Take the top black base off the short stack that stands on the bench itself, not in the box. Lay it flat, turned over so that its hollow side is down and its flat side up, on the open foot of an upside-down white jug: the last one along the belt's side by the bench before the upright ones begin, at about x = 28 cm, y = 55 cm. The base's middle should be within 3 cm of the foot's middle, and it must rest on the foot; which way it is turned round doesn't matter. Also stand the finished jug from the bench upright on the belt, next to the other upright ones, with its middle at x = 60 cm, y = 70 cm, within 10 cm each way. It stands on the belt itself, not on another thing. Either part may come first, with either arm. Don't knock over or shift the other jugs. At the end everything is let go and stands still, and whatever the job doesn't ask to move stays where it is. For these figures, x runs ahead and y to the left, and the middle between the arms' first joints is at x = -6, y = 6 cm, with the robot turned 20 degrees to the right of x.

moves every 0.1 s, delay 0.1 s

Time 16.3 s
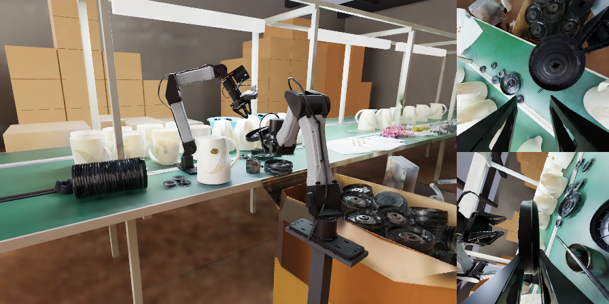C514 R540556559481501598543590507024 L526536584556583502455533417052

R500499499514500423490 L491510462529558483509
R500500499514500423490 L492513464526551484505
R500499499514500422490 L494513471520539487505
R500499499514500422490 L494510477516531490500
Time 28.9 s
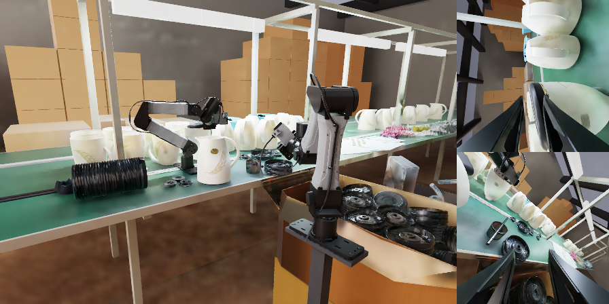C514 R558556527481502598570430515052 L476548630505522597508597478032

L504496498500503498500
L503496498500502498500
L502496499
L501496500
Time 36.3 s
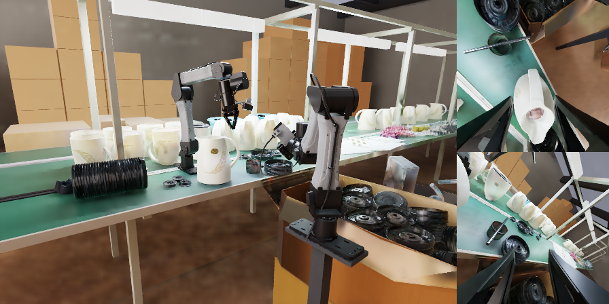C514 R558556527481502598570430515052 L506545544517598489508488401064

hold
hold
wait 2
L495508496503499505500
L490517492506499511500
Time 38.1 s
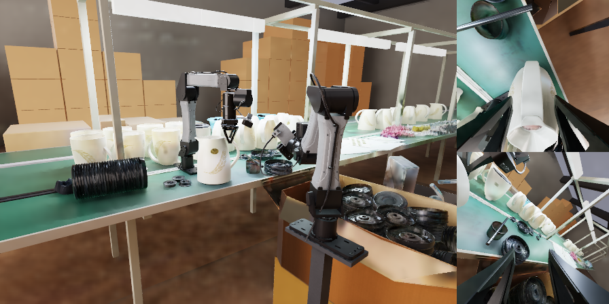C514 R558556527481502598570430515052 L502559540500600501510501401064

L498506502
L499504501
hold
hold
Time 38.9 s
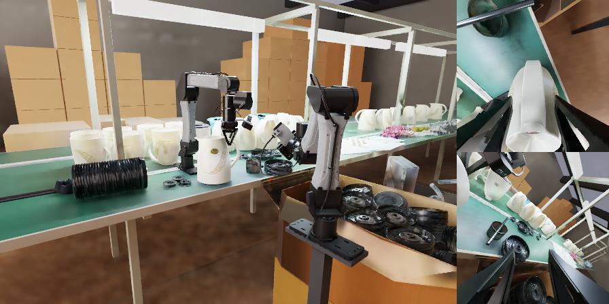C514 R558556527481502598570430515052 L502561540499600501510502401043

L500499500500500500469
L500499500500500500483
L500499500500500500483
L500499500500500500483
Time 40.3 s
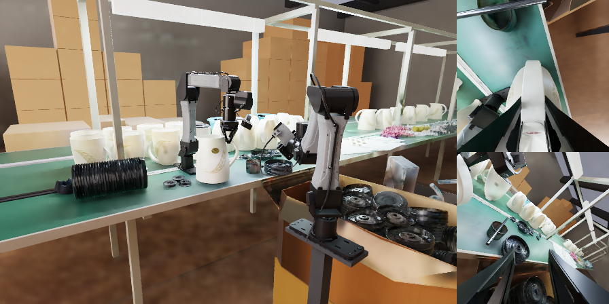C514 R558556527481502598570430515052 L501560543495600505525506403030

L489484520497445495490
L482488521498443496490
L478492518498442498490
L476494516498441499490
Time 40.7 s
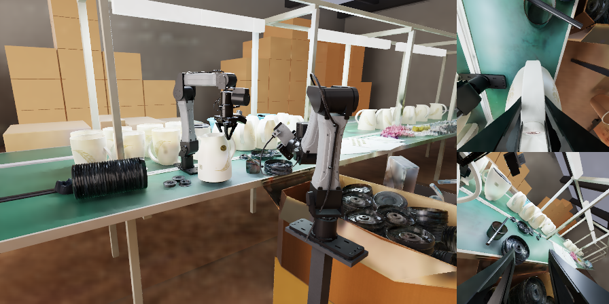C514 R558556527481502598570430515052 L497557549498600503575503433030

L480499512498450498490
L484505509498458498490
L490508505498473499490
L496508502498484498490
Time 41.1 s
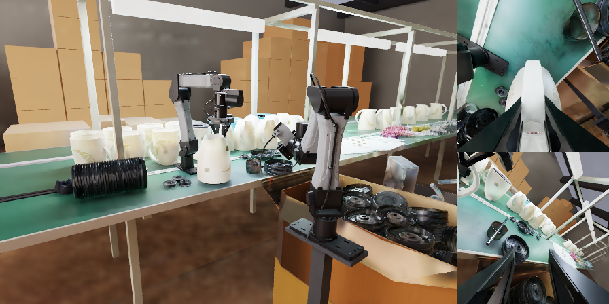C514 R558556527481502598570430515052 L491559552497600504595504468030

L499504500497491497490
L500503500498495498490
L500501501499496499490
hold
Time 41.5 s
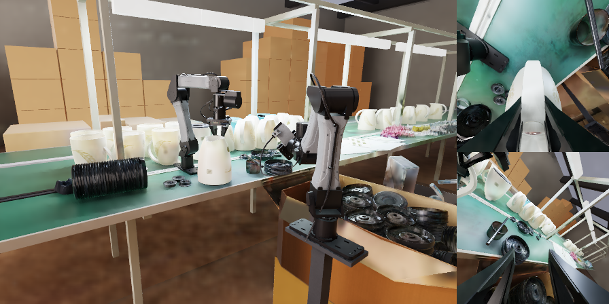C514 R558556527481502598570430515052 L490560552497600502597503476030

hold
hold
L501501501499499499537
L501501501500499499537
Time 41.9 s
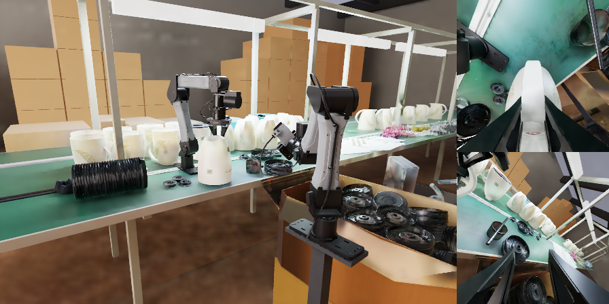C514 R558556527481502598570430515052 L490561552498600501597502478042

L500500501500500500523
hold
hold
hold
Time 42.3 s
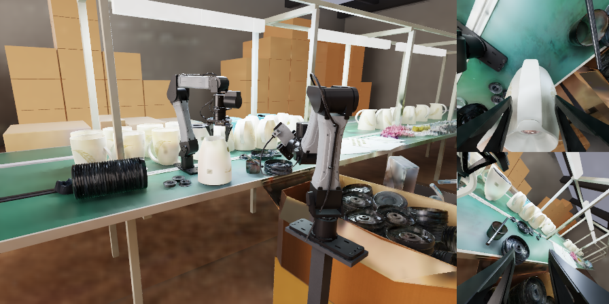C514 R558556527481502598570430515052 L491561552499600501598501478065

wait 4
L501488500498505496500
L502477499496509493500
L502465499493518489500
L503457498491526486500
L501468498491542489500
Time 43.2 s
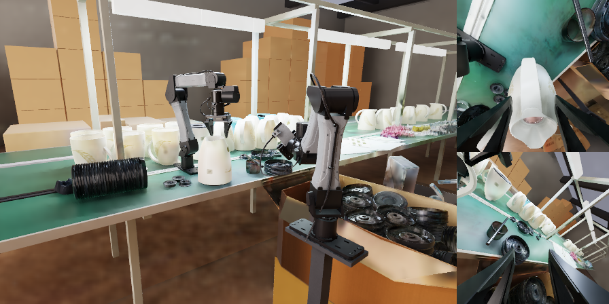C514 R558556527481502598570430515052 L491553552507600495594491466065

L499482498493555493500
L497493496495565494500
L497495494494571492500
L496496494492573489500
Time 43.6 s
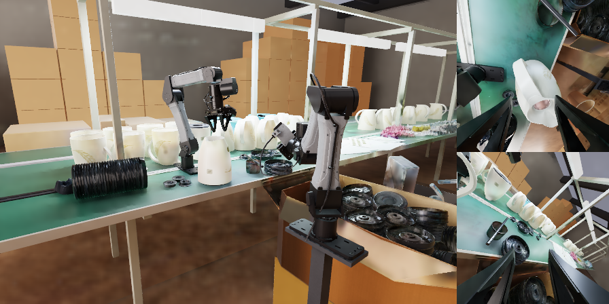C514 R558556527481502598570430515052 L491550553508598484563483424065

L495497494492574487500
L495498493492574484500
L496497492491574481500
L497496491490573477500
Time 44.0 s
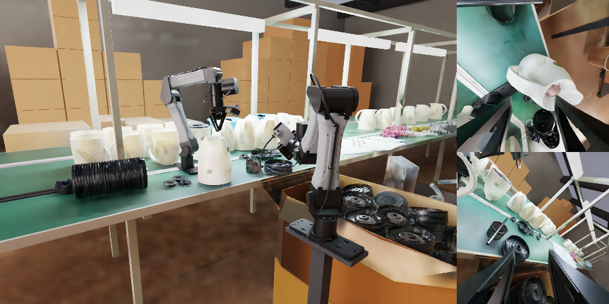C514 R558556527481502598570430515052 L490549553505596472499472404065

L499495491489572474500
L500493490489571470500
L501493490489570467500
L501491490489569464500
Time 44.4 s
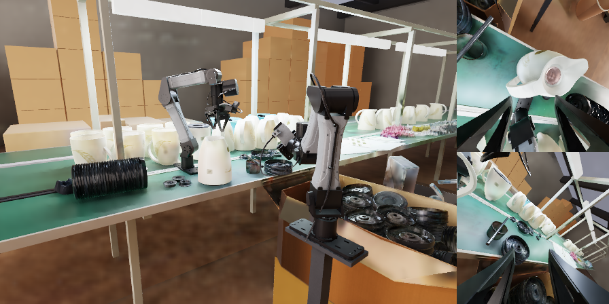C514 R558556527481502598570430515052 L490548553505592461441472424065

L502490490489568462500
L502490490490560463500
L502491490491552466500
L501492491493536476500
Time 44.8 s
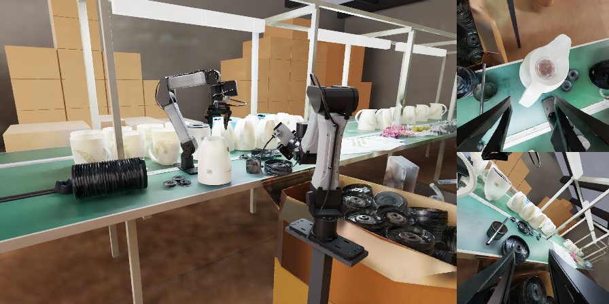C514 R558556527481502598570430515052 L491547553508585449402497480065

L501494491495522485500
L501496492495512492500
L501496493496506496500
L501496494496504498500
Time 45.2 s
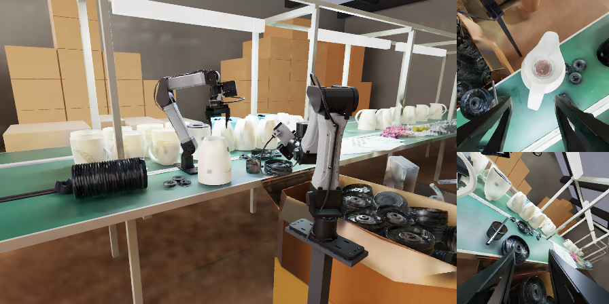C514 R558556527481502598570430515052 L491546552509584446400508497065

L501496494496503499500
L501497495497502500500
L501498497
L501499498
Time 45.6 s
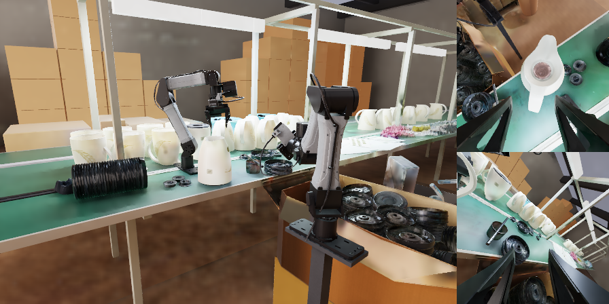C514 R558556527481502598570430515052 L491545551508582443400510499065

hold
hold
hold
hold
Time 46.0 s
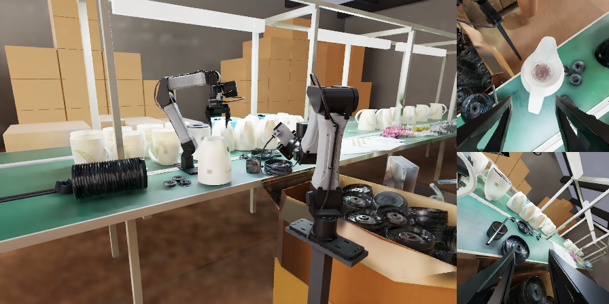C514 R558556527481502598570430515052 L491545550508582443400509499065

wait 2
L500506501503506502500
L499513500505512504500
L498521501507517505500
L496526502508520505500
L494529503507516504500
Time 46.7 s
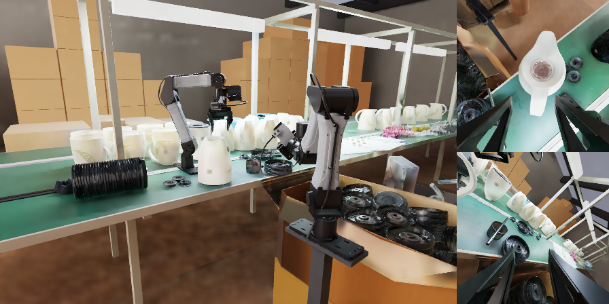C514 R558556527481502598570430515052 L493550550496584445401503512065

L493532504506512504500
L492529504505508503500
L494524503504506502500
L494517503503504502500
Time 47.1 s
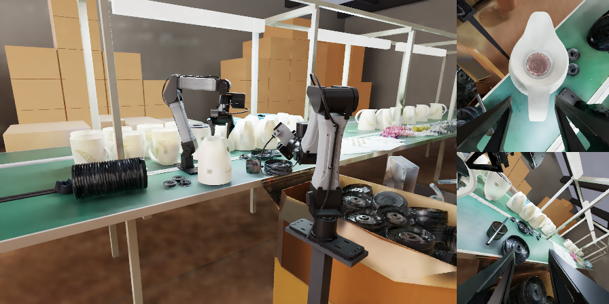C514 R558556527481502598570430515052 L492558550490585448402500520065

L494511503503503502500
L494508503503502502500
L495508503503502502500
L495508503503502502500
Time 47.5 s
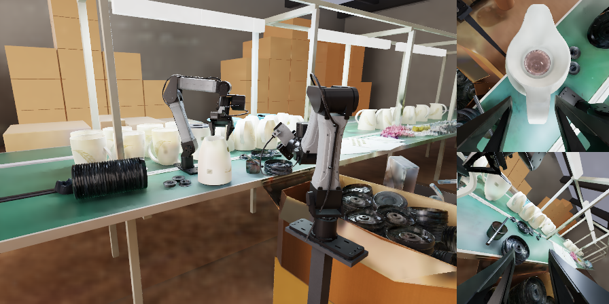C514 R558556527481502598570430515052 L492559550489585449402500521065

L495508502502502502500
L496506502
L497503501
L499502501
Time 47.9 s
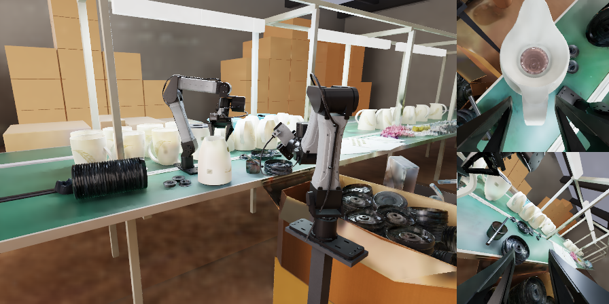C514 R558556527481502598570430515052 L490560550487586450403498522065

hold
hold
hold
hold
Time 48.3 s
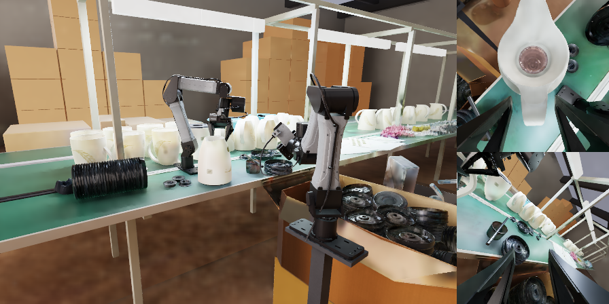C514 R558556527481502598570430515052 L490561551487586450403498523065

L499500500
L498500499
L498500499500500500460
L498499499500500500460
L499499499500499500468
L499499500500499500483
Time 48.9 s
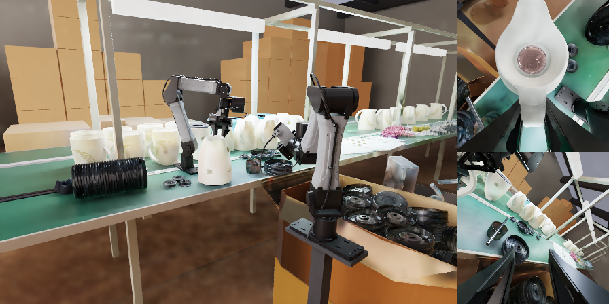C514 R558556527481502598570430515052 L490561551486586451403498523030

L499499500500499500483
L499499500500499500483
hold
hold
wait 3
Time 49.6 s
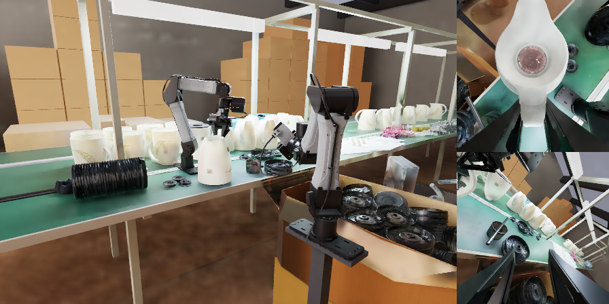C514 R558556527481502598570430515052 L490561551486586451403498523030

hold
hold
L502490499499497498490
L503482499497494496490
L505468498495490493490
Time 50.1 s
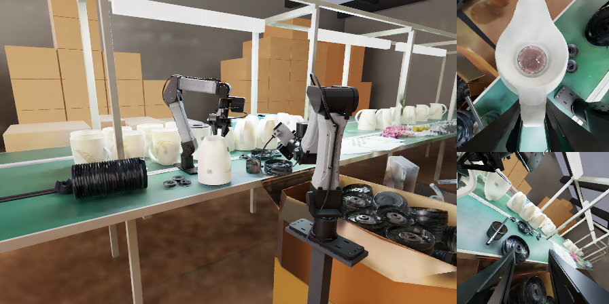C514 R558556527481502598570430515052 L490561551487586451402497522030

L507454497492487490490
L511442497489480489490
L516435498487474488490
L526442506487464492490
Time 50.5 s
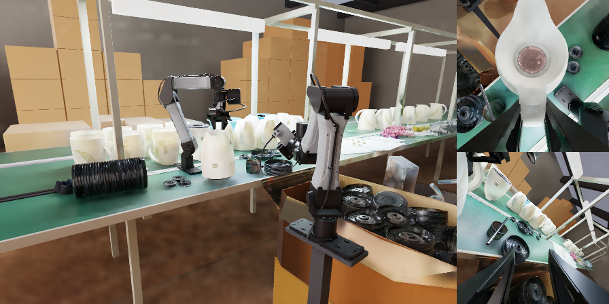C514 R558556527481502598570430515052 L491550554504587452400507504030

L534449514487456495490
L538455522487451498490
L541455527487448497490
L540452534487447495490
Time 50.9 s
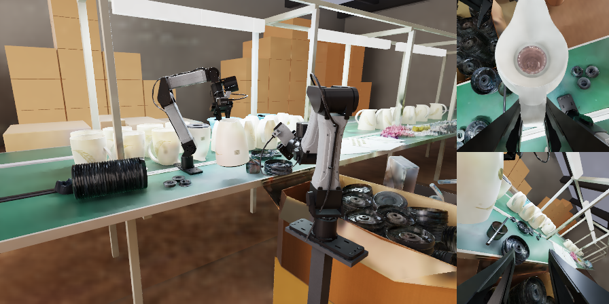C514 R558556527481502598570430515052 L500542561525585454407508463030

L538451539486447494490
L534448548487447492490
L532447555488447491490
L527446564490448490490
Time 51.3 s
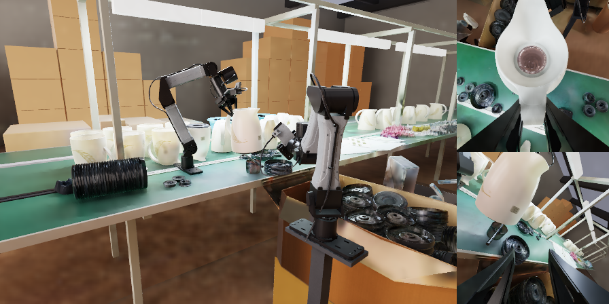C514 R558556527481502598570430515052 L511531578551582473449504414030

L523445570493448489490
L514445575496450488490
L507445578498451488490
L497447581501452488490
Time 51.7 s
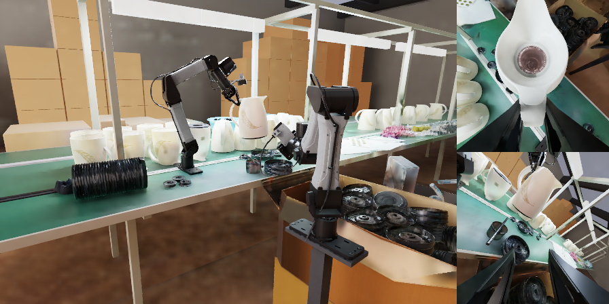C514 R558556527481502598570430515052 L516520602561579502502501400030

L488449581503454489490
L479453581504456489490
L474454581506457489490
L469457580508459490490
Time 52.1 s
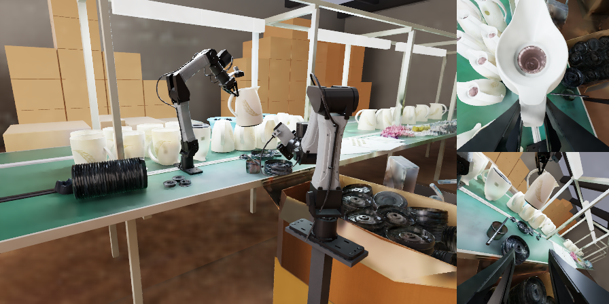C514 R558556527481502598570430515052 L510511628556576531549500413030

L465459579509460490490
L460463578510463491490
L457466578511465492490
L455469578513468492490
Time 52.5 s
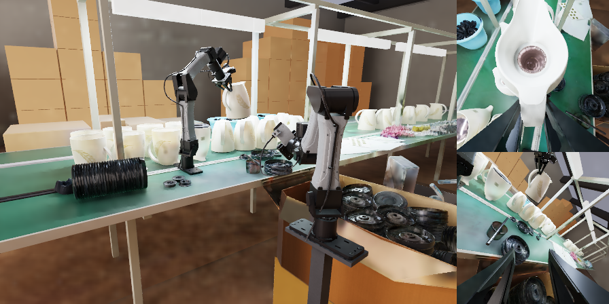C514 R558556527481502598570430515052 L500507650543574551577499436030

L454470578515470493490
L452473575515474494490
L450476573515476495490
L447480570515478497490
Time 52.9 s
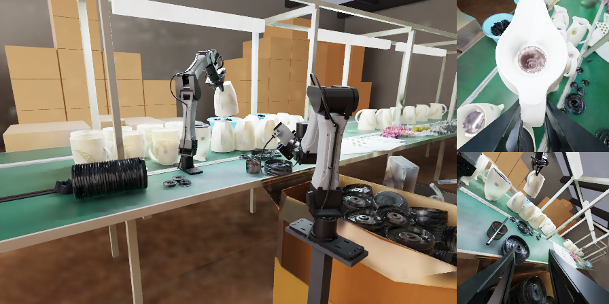C514 R558556527481502598570430515052 L485508678526570566594498465030

L444482567515480498490
L445489561513482499490
L446494557513484499490
L454506550510487500490
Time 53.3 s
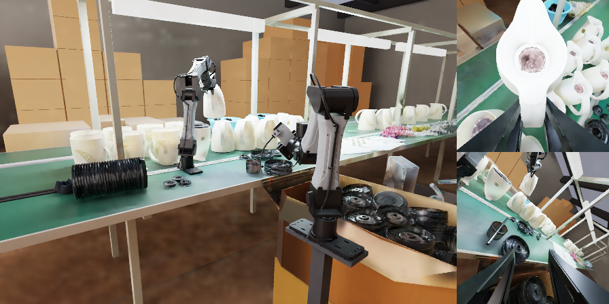C514 R558556527481502598570430515052 L468514699513567573599498484030

L461520544506489501490
L473539534500493502490
L482550528498495502490
L487545520498497502490
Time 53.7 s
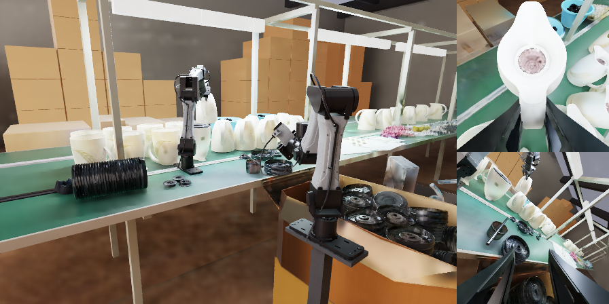C514 R558556527481502598570430515052 L460531711507569572600499492030

L489535515500497501490
L488517512503497501490
L488507511505497501490
L489493510507497501490
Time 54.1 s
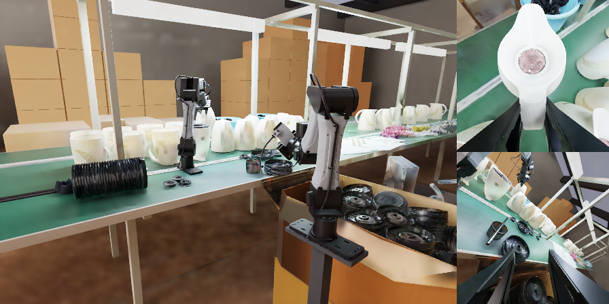C514 R558556527481502598570430515052 L459548712506575566600499492030

L490484510508498501490
L490478510508498501490
L490476511509498501490
L490475511509498501490
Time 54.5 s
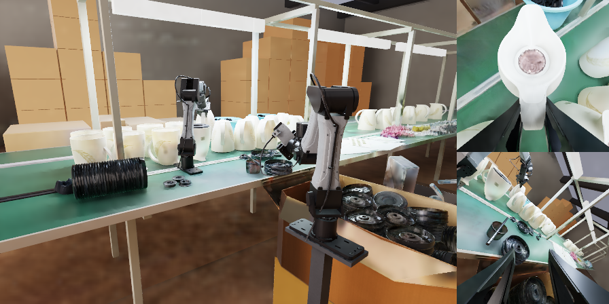C514 R558556527481502598570430515052 L459551712506576565600499493030

L491476511509498501490
L492477509508498501490
L495480506506499501490
L498482504505500501490
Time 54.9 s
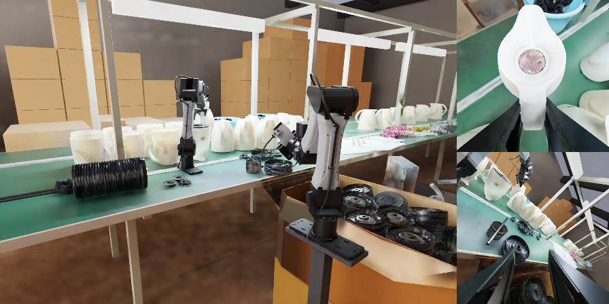C514 R558556527481502598570430515052 L457549713505574567600499494030

L499484503505500501490
L499488502503500501490
L499492500
L499494499
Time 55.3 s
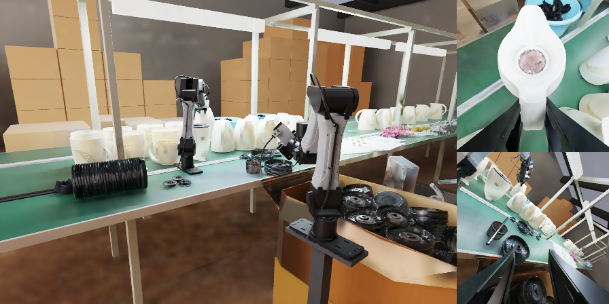C514 R558556527481502598570430515052 L457545715504571570600499494030

L500498498
L500500498
L500500498
hold
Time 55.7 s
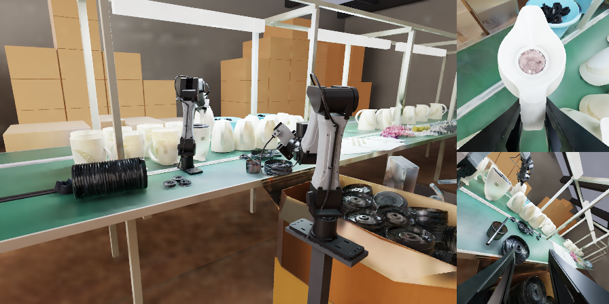C514 R558556527481502598570430515052 L457545715504571570600500494030

hold
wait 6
L500512500496500500490
L500525500491500500490
L501538500488500500490
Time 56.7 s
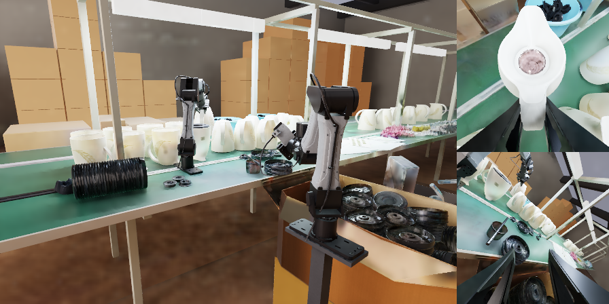C514 R558556527481502598570430515052 L457546714504572569600500494030

L501549504486500500490
L501554505488500500490
L501552504491500500490
L500544501494500500490
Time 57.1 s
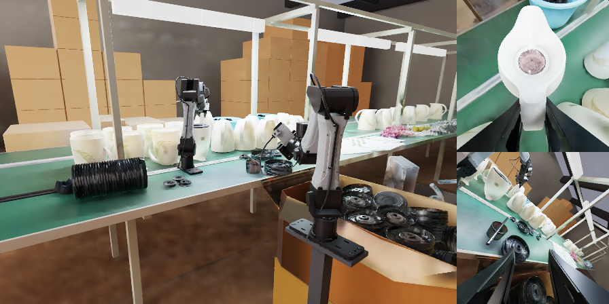C514 R558556527481502598570430515052 L457553714504578563600500494030

L500542499494500500490
L500539495492500500490
L500534495492500500490
L500529496494500500490
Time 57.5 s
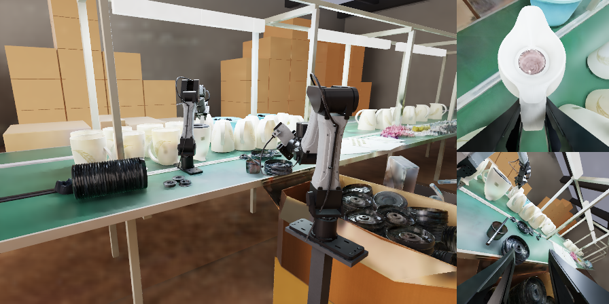C514 R558556527481502598570430515052 L457557715504578563600500494030

L500529497494500500490
L500529496494500500490
L500528496493500500490
L500525496494500500536
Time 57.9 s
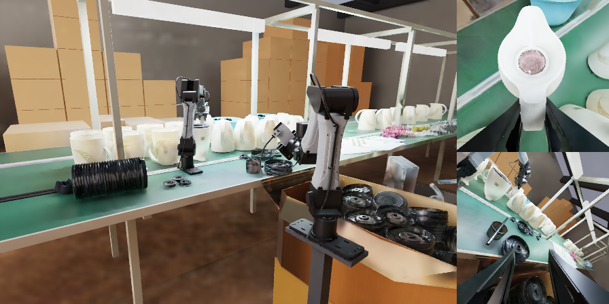C514 R558556527481502598570430515052 L457559714504578562600500494030

L500519498496500500536
L500518496495500500523
L500520493493500500500
L500517494494500500500
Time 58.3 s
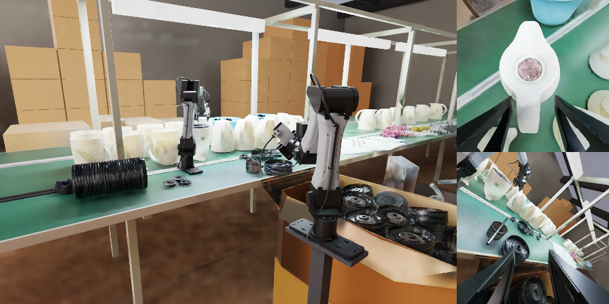C514 R558556527481502598570430515052 L457559715504578563600500494065

L500516495495500500500
L500513497496500500500
L500510499497500500500
L500507500
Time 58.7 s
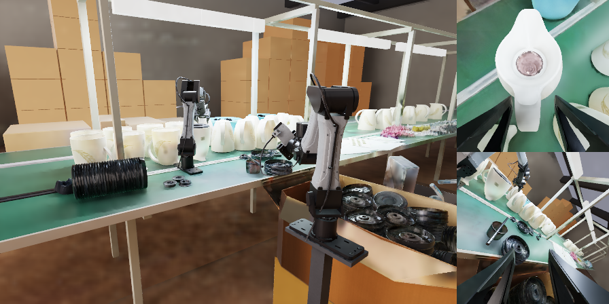C514 R558556527481502598570430515052 L457562714504580560600500494065

L500504500
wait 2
L500489496502500500500
L500478493504500500500
L499462487507500499500
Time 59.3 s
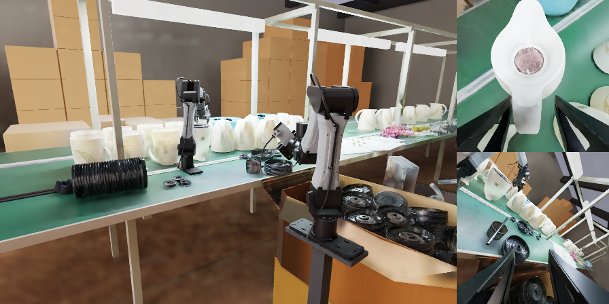C514 R558556527481502598570430515052 L457564713503581559600500494065

L499444482510500499500
L499437482512500499500
L499440485512500499500
L499460490509500499500
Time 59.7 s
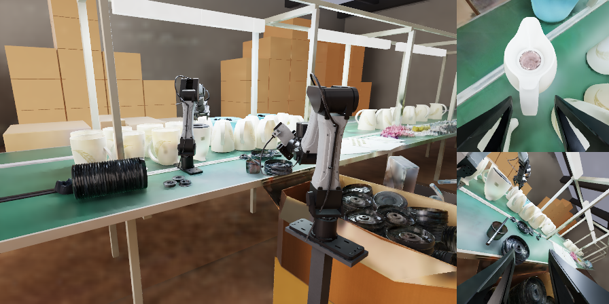C514 R558556527481502598570430515052 L457552709504577564600500494065

L500476494505500500500
L500483496504500500500
L500484496504500500500
L501483497504500500500
L501483497504500500500
L501483497504500499500
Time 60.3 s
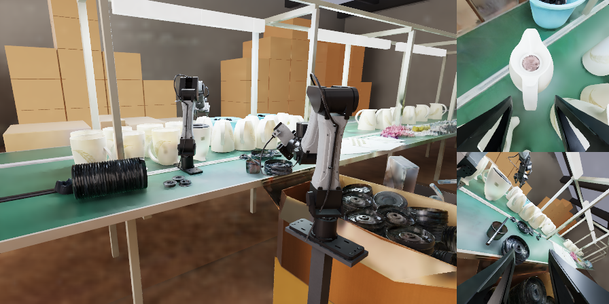C514 R558556527481502598570430515052 L456550708504576565600500494065

L501485497504500499500
L501491499
hold
L501503501
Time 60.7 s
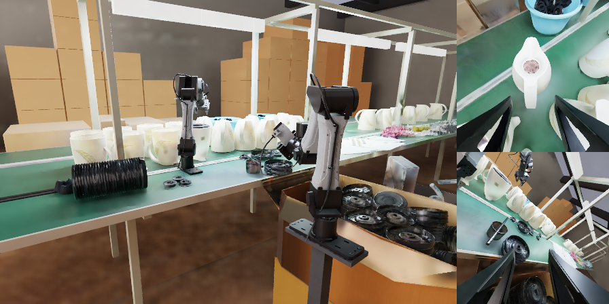C514 R558556527481502598570430515052 L456545707504573568600500494065

L500504502
L500504501
L500503502
L500503501
L500502501
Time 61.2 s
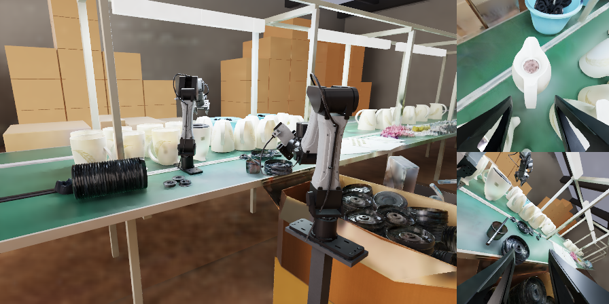C514 R558556527481502598570430515052 L456546707504573568600500494065

L500502501
L500502501
L500502501
L500502501
L500502501
L500502501
L500502501
L500502501
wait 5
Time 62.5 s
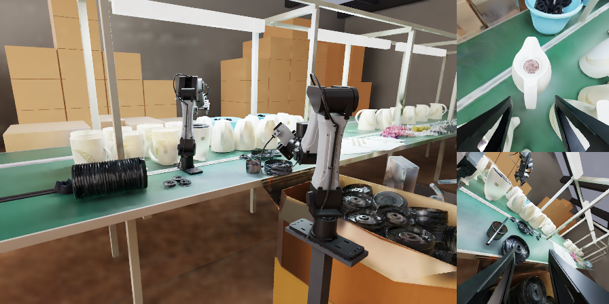C514 R558556527481502598570430515052 L456546707504574568600500494065

done
